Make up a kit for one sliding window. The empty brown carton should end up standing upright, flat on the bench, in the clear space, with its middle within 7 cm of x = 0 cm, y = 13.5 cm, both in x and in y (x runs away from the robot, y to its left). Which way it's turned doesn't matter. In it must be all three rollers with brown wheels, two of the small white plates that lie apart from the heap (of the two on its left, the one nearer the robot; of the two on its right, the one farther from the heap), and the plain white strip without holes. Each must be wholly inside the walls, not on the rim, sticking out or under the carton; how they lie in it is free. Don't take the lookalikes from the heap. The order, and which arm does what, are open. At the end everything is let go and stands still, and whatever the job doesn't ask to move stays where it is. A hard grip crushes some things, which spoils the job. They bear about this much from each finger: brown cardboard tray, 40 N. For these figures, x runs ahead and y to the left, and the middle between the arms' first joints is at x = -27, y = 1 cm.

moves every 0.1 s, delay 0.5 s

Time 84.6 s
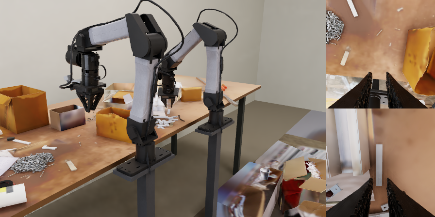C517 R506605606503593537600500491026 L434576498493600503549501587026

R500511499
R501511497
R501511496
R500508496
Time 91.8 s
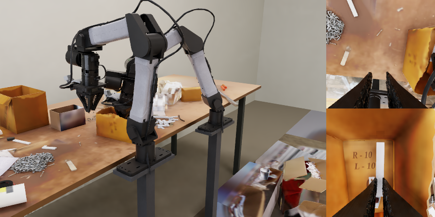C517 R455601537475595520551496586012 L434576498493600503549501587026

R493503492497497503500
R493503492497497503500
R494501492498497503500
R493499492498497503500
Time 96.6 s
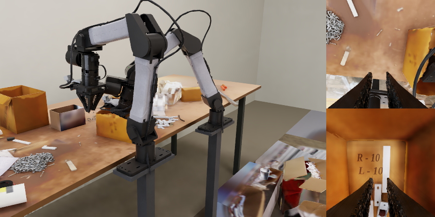C517 R453607534471594516548499588026 L434576498493600503549501587026

R519476533504506499507
R518491541504505499505
R516504546504505500506
R515512545504502500500
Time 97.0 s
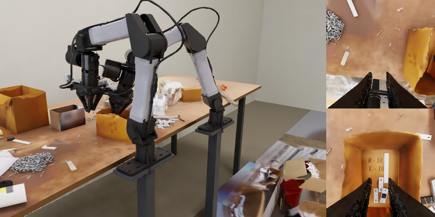C517 R450584534464592516548503588033 L434576498493600503549501587026

R511515542503501501505
R504512540503500504500
R500509540502499507505
R499508539502498508500
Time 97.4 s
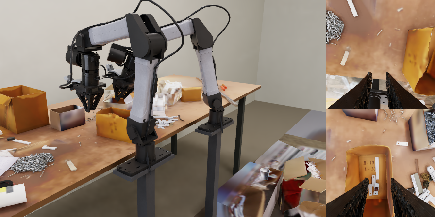C517 R456577546465591522554501584041 L434576498493600503549501587026

R499508539502498508506
R497509537501498508500
R497509536501497508506
R497510536500497508500
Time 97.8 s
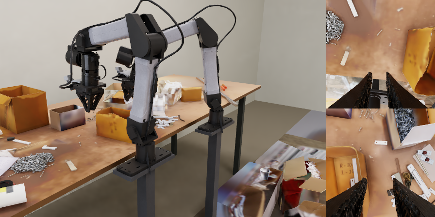C517 R463581561469591527558496581047 L434576498493600503549501587026

R497509536501496508511
R496508536501496509510
R495508536501496509505
R495509536501496509500
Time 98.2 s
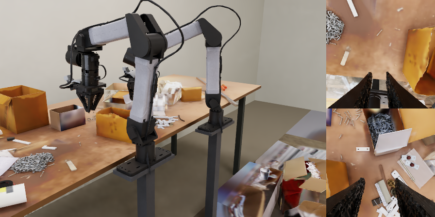C517 R467584574467589531562495579054 L434576498493600503549501587026

R491505523501495508500
R489511517501495508500
R488515514501495508500
R490519515500496507500
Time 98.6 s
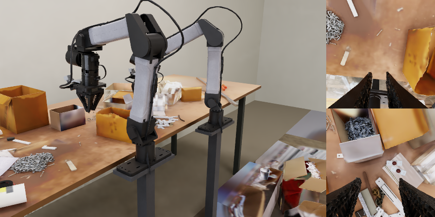C517 R472588589466588534564495576065 L434576498493600503549501587026

R490515512500496506500
R487517507499496505500
R487521502499495504500
R489524502498496503500
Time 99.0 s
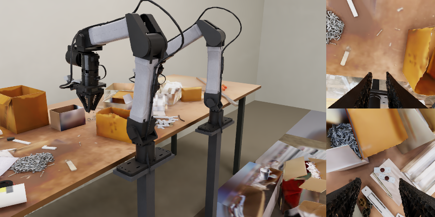C517 R474590597463586536565496576065 L434576498493600503549501587026

R491523502498496503500
R490520502498496503500
R489519501498496503500
R490519501498496503500
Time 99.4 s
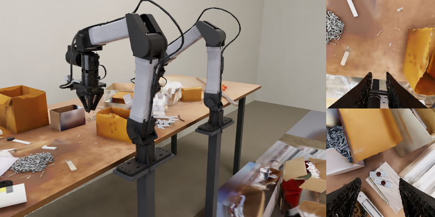C517 R474593600461584537565497576065 L434576498493600503549501587026

R491520501498497503500
R492517500498497503500
R491514500498497503500
R491512499498497503500
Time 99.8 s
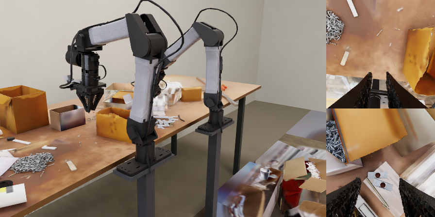C517 R474596601461584536565497576065 L434576498493600503549501587026

R491511499498497503500
R492512499498497502500
R492512499498497502500
R494510499498497502500
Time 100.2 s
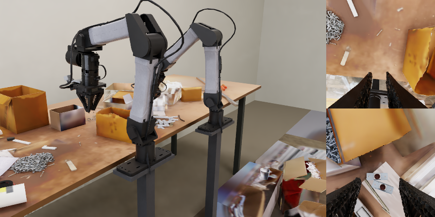C517 R474598601460584536565497576065 L434576498493600503549501587026

R495505499499498502500
R495500500
R497499500
hold
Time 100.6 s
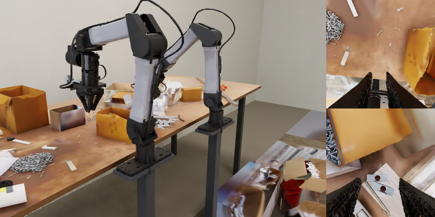C517 R473600602460584536564498577065 L434576498493600503549501587026

hold
hold
hold
R501508499501500500500
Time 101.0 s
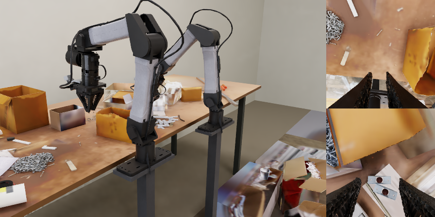C517 R472601601458584534563500578065 L434576498493600503549501587026

R501514498502500501500
R501518498502500502500
R500512499
R496506501503500503500
R494503502503500503500
R496506501
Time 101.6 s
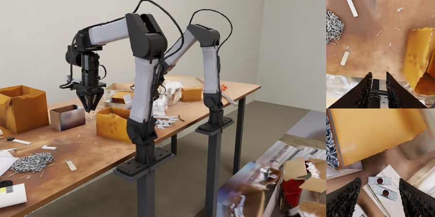C517 R472603601457584535563500578065 L434576498493600503549501587026

R498509500
R499506500
R499505500
R498505500
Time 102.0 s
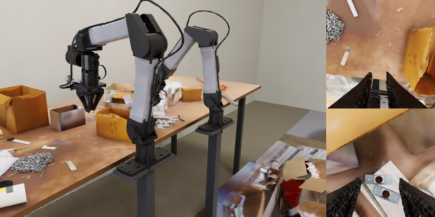C517 R473607601456583535563500578065 L434576498493600503549501587026

R499504500
R500503499
hold
hold
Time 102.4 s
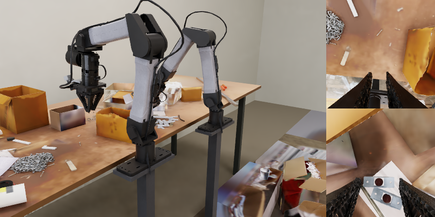C517 R472610601456583535563500578065 L434576498493600503549501587026

hold
hold
hold
hold
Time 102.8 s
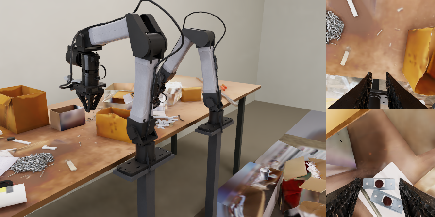C517 R472610601455582536563500578065 L434576498493600503549501587026

R501501501500501499473
R501501501500501499473
R501501501500501499486
R501501501500501499490
R501501501500501499490
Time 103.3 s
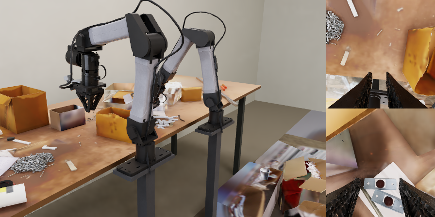C517 R472610601455582536562500578065 L434576498493600503549501587026

R501501500500500500490
hold
hold
hold
